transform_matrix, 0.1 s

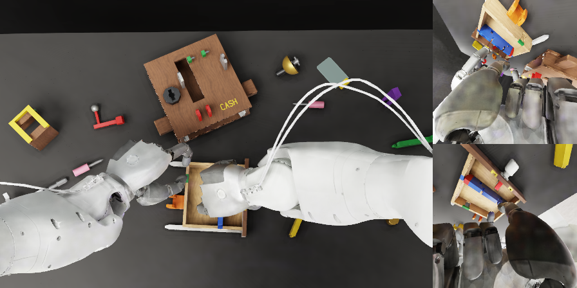R 364 -29 75, 12 1 -99, -21 -98 -3, 17, tips -47 -79 193, -43 -102 191, -23 -75 100, -5 -78 94, 15 -85 83. L 430 35 103, -1 -53 -85, 97 -22 13, 16, tips -39 85 193, -38 107 192, -17 77 102, 2 78 96, 21 80 84. Camera 260 -6 1026, 23 -3 -97, -11 -99 0
right matrix: 0.971 -0.207 0.122 0.364 -0.210 -0.978 0.008 -0.029 0.117 -0.034 -0.993 0.075; gripper: 0.017; thumb: -0.047 -0.079 0.193; index: -0.043 -0.102 0.191; middle: -0.023 -0.075 0.100; ring: -0.005 -0.078 0.094; little: 0.015 -0.085 0.083
left matrix: 0.254 0.967 -0.009 0.430 0.817 -0.219 -0.533 0.035 -0.518 0.128 -0.846 0.103; gripper: 0.016; thumb: -0.039 0.085 0.193; index: -0.038 0.107 0.192; middle: -0.017 0.077 0.102; ring: 0.002 0.078 0.096; little: 0.021 0.080 0.084

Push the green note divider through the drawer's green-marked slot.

right matrix: 0.970 -0.208 0.125 0.367 -0.211 -0.977 0.009 -0.030 0.120 -0.035 -0.992 0.095; gripper: 0.019; thumb: -0.046 -0.079 0.193; index: -0.042 -0.101 0.191
left matrix: 0.252 0.968 -0.008 0.430 0.817 -0.218 -0.533 0.034 -0.518 0.128 -0.846 0.103; gripper: 0.017; thumb: -0.039 0.085 0.192
